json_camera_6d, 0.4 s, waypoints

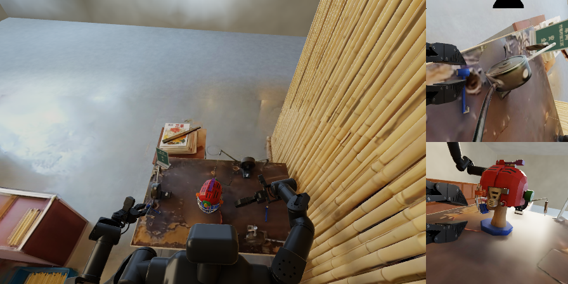R 145 377 1231, -94 32 7, 23 49 84, 31. L -418 412 1275, 29 3 96, 87 41 -28, 31. Camera 1261, 2 -66 -75
{"right": {"position": [0.145, 0.377, 1.231], "rotation": [-0.237, -0.810, 0.536, 0.232, 0.488, 0.841], "gripper": 0.031}, "left": {"position": [-0.418, 0.412, 1.275], "rotation": [0.400, -0.912, -0.090, 0.869, 0.409, -0.278], "gripper": 0.031}}

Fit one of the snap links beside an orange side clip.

{"right": {"position": [0.183, 0.373, 1.235], "rotation": [-0.473, -0.769, 0.430, 0.396, 0.251, 0.883], "gripper": 0.032}, "left": {"position": [-0.417, 0.411, 1.277], "rotation": [0.405, -0.910, -0.087, 0.869, 0.413, -0.274], "gripper": 0.000}}
